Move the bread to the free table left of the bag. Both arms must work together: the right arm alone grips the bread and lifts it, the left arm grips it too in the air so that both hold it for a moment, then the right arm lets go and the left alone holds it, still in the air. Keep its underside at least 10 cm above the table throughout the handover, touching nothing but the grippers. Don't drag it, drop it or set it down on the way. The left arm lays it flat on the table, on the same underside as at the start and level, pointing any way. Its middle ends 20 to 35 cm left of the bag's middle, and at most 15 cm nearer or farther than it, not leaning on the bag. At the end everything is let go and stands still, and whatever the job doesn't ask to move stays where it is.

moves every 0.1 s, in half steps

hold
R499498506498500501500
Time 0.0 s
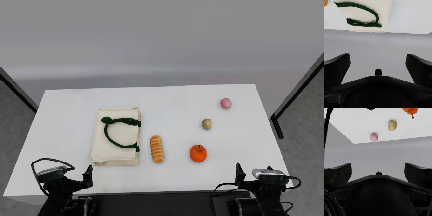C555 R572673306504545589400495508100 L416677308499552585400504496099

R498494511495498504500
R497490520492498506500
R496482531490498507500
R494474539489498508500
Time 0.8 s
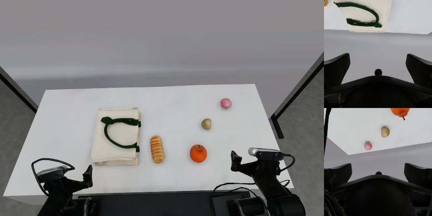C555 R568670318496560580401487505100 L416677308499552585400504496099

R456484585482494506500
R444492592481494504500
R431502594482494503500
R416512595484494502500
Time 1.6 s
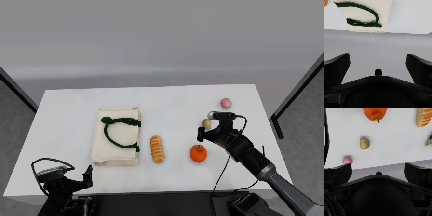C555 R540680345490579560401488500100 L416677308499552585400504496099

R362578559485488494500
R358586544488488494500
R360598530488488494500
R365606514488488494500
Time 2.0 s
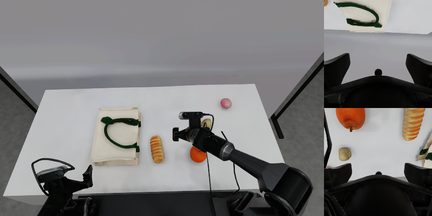C555 R518696351490585551400492494100 L416677308499552585400504496099

R371610502490488493500
R382610489491488494500
R394608482491488494500
R406602475492488493500
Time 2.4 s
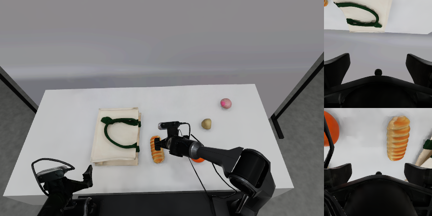C555 R500716348491589544401496488100 L416677308499552585400504496099

R420594473494490495500
R435584474496490495500
R449568476498492497500
R461552482498494497500
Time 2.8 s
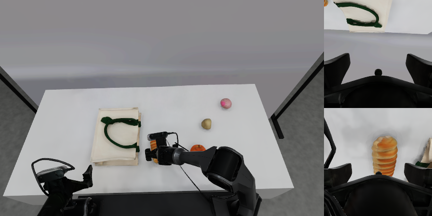C555 R490730343493591540401500483100 L416677308499552585400504496099

R473532490
R483514498
R491504502
R494498505
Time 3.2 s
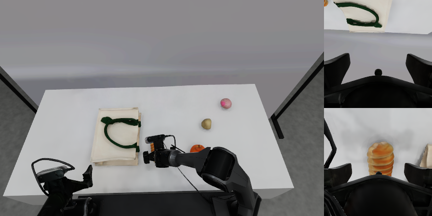C555 R488733341493592540402500483100 L416677308499552585400504496099

R494498505
R494498505
R495500504
R497500502
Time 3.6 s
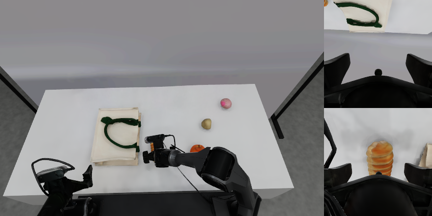C555 R488733342493591540402500482100 L416677308499552585400504496099

hold
hold
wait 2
R498516504
R497532510
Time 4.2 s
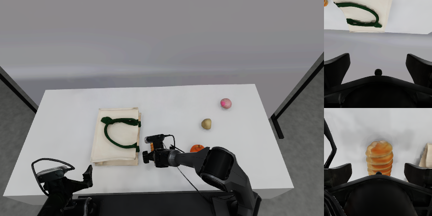C555 R488734342492591540402500482100 L416677308499552585400504496099

R497546512
R499550516
R500544517
R502538516
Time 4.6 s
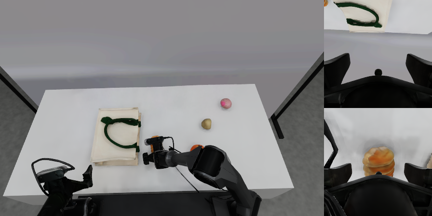C555 R487742344492591540402500481100 L416677308499552585400504496099

R501528514
R502522513
R503514510500502500494
R503508508500502500494
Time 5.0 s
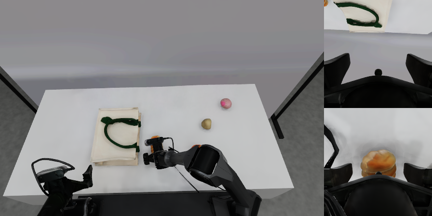C555 R487746345492591540402500481096 L416677308499552585400504496099

R505502506500502500488
R505500506500502500488
R505500506500502500488
R505500506500502500488
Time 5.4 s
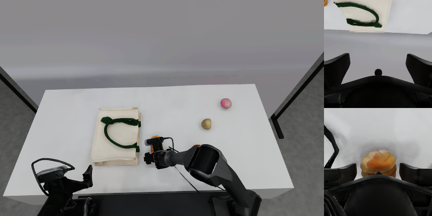C555 R487746345492591540402500481079 L416677308499552585400504496099

R504500505500502500488
R502500503500500500488
R506486501500500500488
R507474500500500500488
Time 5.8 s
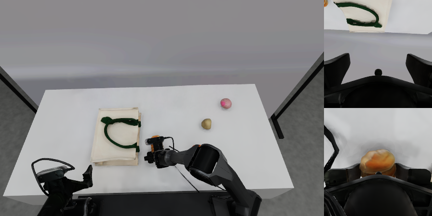C555 R487745346492591540402500481061 L416677308499552585400504496099

R512452499499498498488 L508496507496508505500
R515432496499496498488 L515494514492516509500
R524420492496490495488 L526490525486528515500
R530416490494486495494 L537482532485536516500
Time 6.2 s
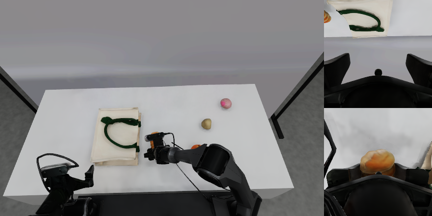C555 R487735346490591539402499478058 L418678310502558581400498504099

R528424487491480492494 L543476540488542517500
R525432486490474490494 L544476545489544518500
R516444488490468490504 L544478549490544517500
R507446492491464492500 L546480551490546517500
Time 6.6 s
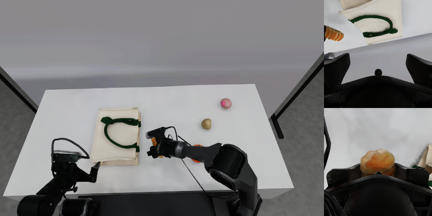C555 R491725345490594533407503464058 L424676316514567573405489528099

R498452497492460496500 L548484554492546516500
R493456500493458498500 L548486557492546513500
R487462502495454496500 L550490560494548512500
R484464505496452498500 L551490562496550511500
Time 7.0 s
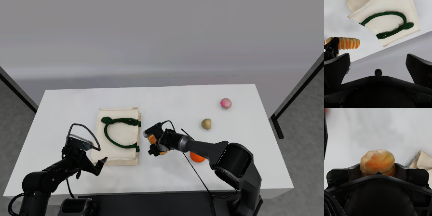C555 R490720346486595527416503447058 L430676323524573564415485550099

R482466509497450500500 L554496565497548510500
R480470510497450500500 L553500568497548510500
R478474511500448500500 L554508569499548508500
R477480512500448500500 L554514569499548508500
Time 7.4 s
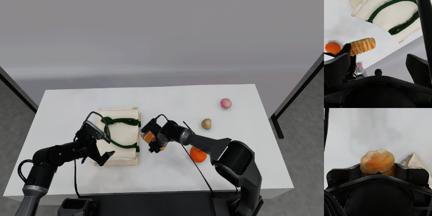C555 R487715349479596521436503423058 L439678334537578551435482574099

R478486514501448502500 L554520569500544507500
R478488517501448502500 L553526568499542506500
R477488520504448505500 L552532566501540504500
R476488521505448504500 L551536564501538502500
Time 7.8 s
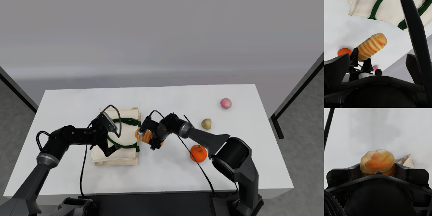C555 R484714353473595515460503408058 L446684343544581538455483588099

R476488521506450505500 L548540561501536502500
R477488520506452505500 L545538554503532500500
R483490510506466505500 L534526539503522500500
R484490512506466505500 L528522531502518499500
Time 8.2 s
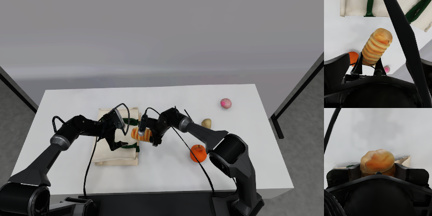C555 R481713356468594512483507402058 L452691350548582530471482594099

R484490512508468507500 L526520528502516499500
R484488515508468507500 L525520526502514499500
R485488514508470507500 L522516523502512499500
R486488511506472505500 L519514518500508497500
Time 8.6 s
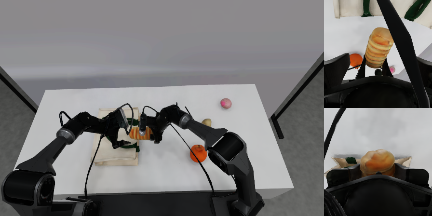C555 R479712359464593510499511401058 L454695353550582527478482596099

R486490511506472505500 L516510518500508497500
R488490507505476506500 L516508515500506497500
R488490507505478506500 L512502513
R488490507505478506500 L512500509
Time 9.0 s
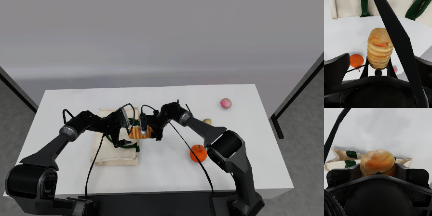C555 R478711362460591509512515402058 L456697354551582525481483597099

R486488508505478506500 L509498508
R490490503504484505500 L508496507
R493492498501492504500 L508496507
R494494495 L508496507
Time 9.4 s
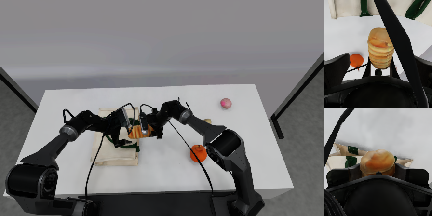C555 R477710363459591508519518403058 L456697355551582525481483597099

R492494493 L506498505
R494494495 L504500502
R495494494
R495496494
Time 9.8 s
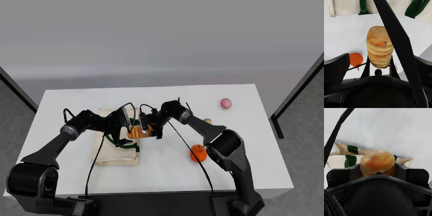C555 R477710363458590508519517403058 L457697355552582525481483597099

R496496495
R499498498
R500498497
hold
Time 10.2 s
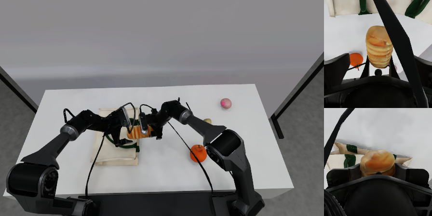C555 R477710363457590507519517403058 L457697355552582525481483597099

hold
L506514505
L510526510
L514540515500500503500
L514544512
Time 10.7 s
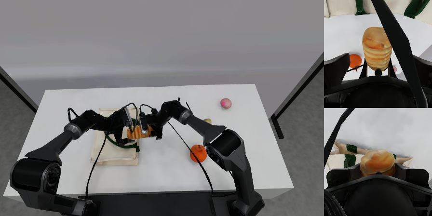C555 R477710363457590507519517403058 L458700358552582526481482596099

L510540507
L510536503
L506532498
L505530496
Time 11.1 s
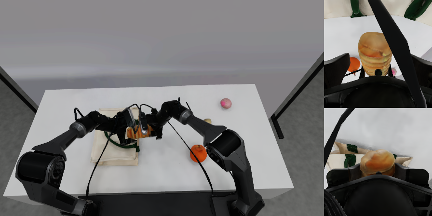C555 R477710363457590507519517403058 L460705360551582526481481596099

L504526495
L504526495496502501494
L504526495496502501494
L502526493496502501488
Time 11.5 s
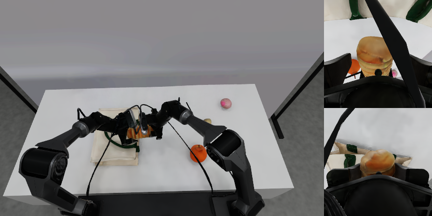C555 R477710362457590507519517403058 L461707360551582525481482597094

L502520493497500500490
L501514492497500500488
L500510490497500500488
L499508488496500501488
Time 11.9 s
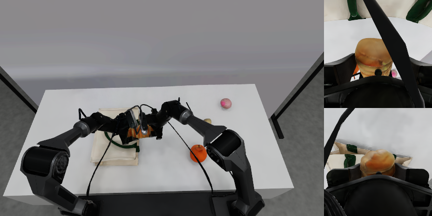C555 R477710362457590507519517403058 L461709361552582526481482597074

L499508488496500501488
L497508490496500501488
L497506492498500501488
L496504495498500501488
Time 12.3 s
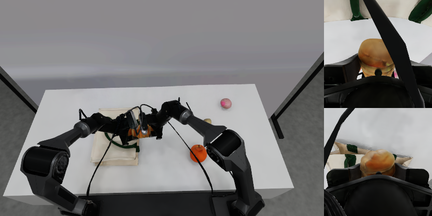C555 R477710363457590507519517403058 L462709360552582524482482597057

L496504498498500501488
L496502498498500501488
L497502500498500501494
L497502500500500500494
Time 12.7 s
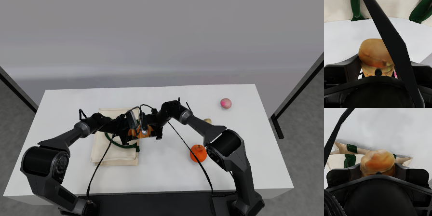C555 R477710362457590507519517403058 L462710360552582524482483597056

L497502500500498500494
L497502500501500502504
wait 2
R498498501500500500540
R498500501500500500540
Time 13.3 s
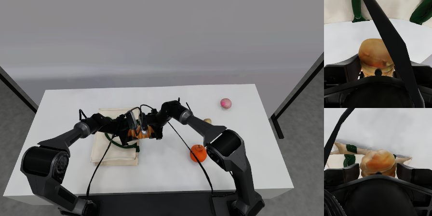C555 R477710362457590507520517403080 L461710359551583524482483597056

R500498503500500500529
R500498503500500500509 L502494506
L504494505
L504494505
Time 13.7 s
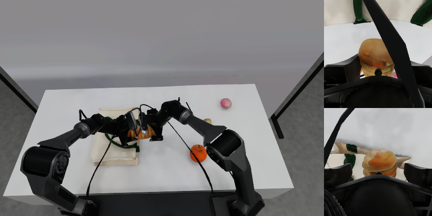C555 R477710362457590507520517403099 L461711359551583524482483597056

L502494503
L502494503
R507488500 L489494508
R510474497 L474492512500498500500
R518454497 L452490519499492498500
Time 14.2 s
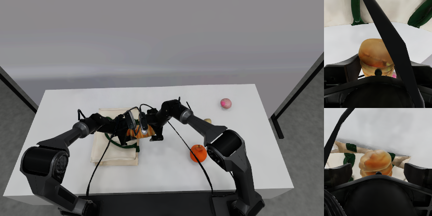C555 R477708362457590506520516403099 L459710360550583525480483596056

R522436499 L437490522498486497500
R524436499 L427490522498482497500
R524442499 L422488523498480497500
R522452499 L422486523499480496500
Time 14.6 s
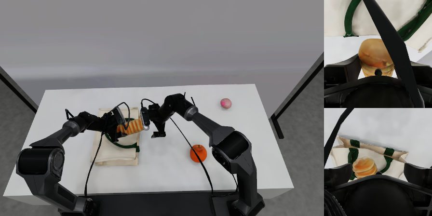C555 R480698361457590506520517404099 L446710365548582530468485593056

R520462500 L420486523499478496500
R517466500 L420486523499476496500
R516470501 L422486523499476496500
R512478503 L422488526498476497500
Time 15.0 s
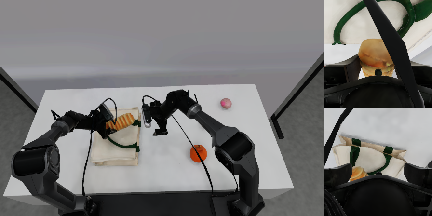C555 R481692361457590506521516404099 L432708369544582537454486588056

R510488503 L421490524496474495500
R508496504 L422494523495472494500
R505498504 L421502522494472495500
R505498504 L420504523494472495500
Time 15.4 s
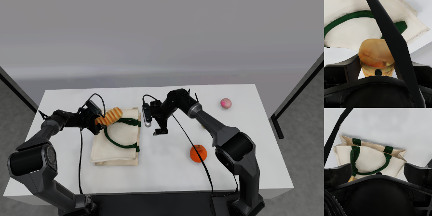C555 R482692361457590506520516403099 L418707374539581543440487579056

R505498504 L421504524494472495500
R505498504 L422506523495472494500
R504498502 L421508522495472494500
L421512522495472494500
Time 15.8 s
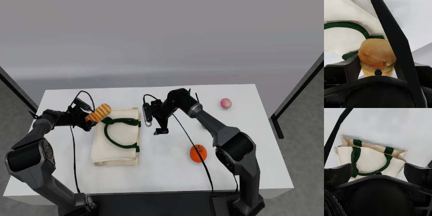C555 R482691361457590507520517403099 L405708378533581548428490568056

L421514524495470494500
L419518526495470494500
L419522526496470495500
L419528526496470495500
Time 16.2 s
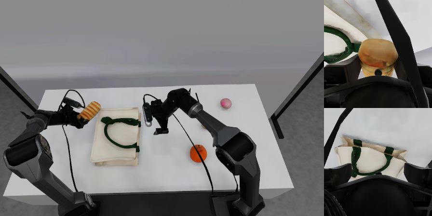C555 R482691361457590507520517403099 L394710381529581550418494558056

L419530526498468497500
L422536526498468497500
L423540528496468495500
L429548526498470494500
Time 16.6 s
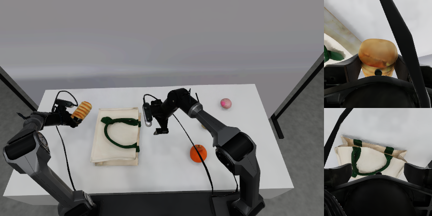C555 R482691361457590507520517403099 L380718386521583553409496542056

L434554525498470494500
L443562520499470496500
L447568520499470496500
L458570517499472496500
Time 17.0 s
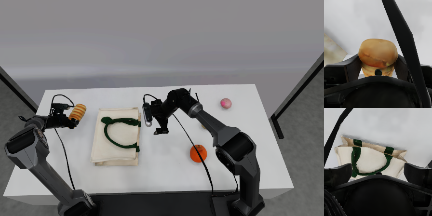C555 R482691361457590507520517403099 L371729388514583554404499527056

L464572515499472496500
L474566512500480497500
L481558512502488499500
L487546510
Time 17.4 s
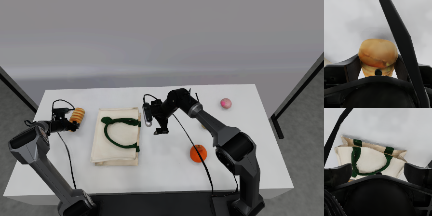C555 R482691361457590507520517403099 L368740390510583554401501516056

L490538507
L494530505
L494526505
L495514504
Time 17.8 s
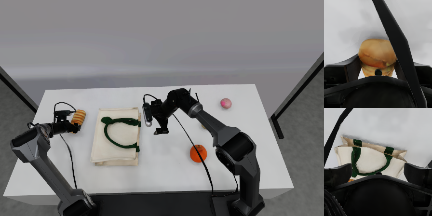C555 R482691361457590507520517403099 L367745390509583555401501515056

L495506504
L496506501500500500540
L497504500500500500540
L497504500500500500530
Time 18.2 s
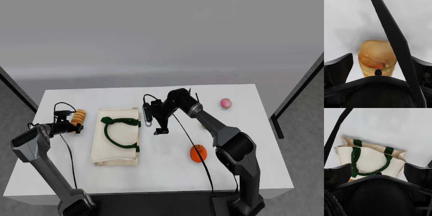C555 R482691361457590507520517403099 L367745390509583555401501515088

L498504501500500500510
hold
hold
hold
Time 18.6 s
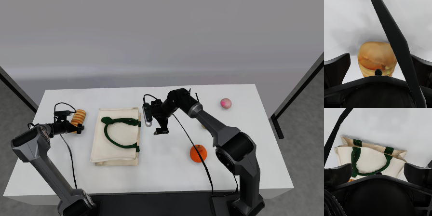C555 R482691361457590507520517403099 L367746390509583555401501515098

hold
L498486494
L498472487
L497452480
L500440473
L506454475
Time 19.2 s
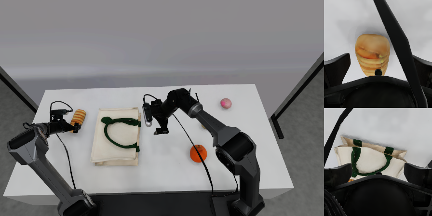C555 R482691361457590507520517403099 L364739389507583556401499515098

L509460476
L512466476
L512466476
L509468478
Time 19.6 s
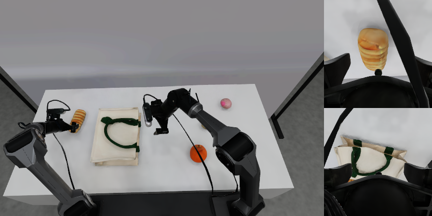C555 R482691361457590507520517403099 L364734386508582556401499515098

L510478483
L511482484
L511484484
L512482483
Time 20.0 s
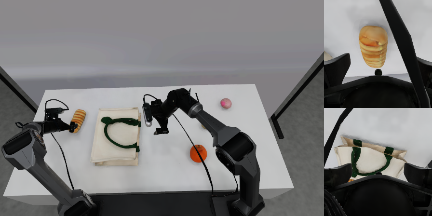C555 R482691361457590507520517403099 L364731385508582556401499515098

L510482483
L510480483
L509486486
L512492489
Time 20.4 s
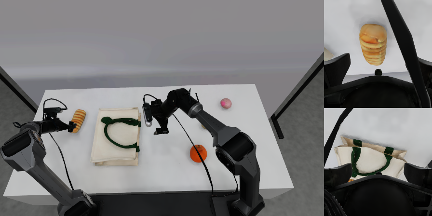C555 R482691361457590507520517403099 L363729384508582556401499515098

L513496490
L513496490
L513496490
L511496492
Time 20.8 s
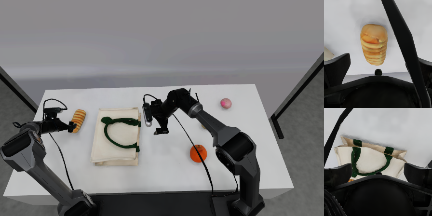C555 R482691361457590507520517403099 L364728384508583556401500515098

L510498493
L506500495
L503500498
hold
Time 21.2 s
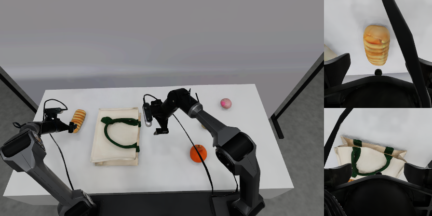C555 R482691361457590507520517403099 L365728383509583555401501515098

hold
hold
hold
hold
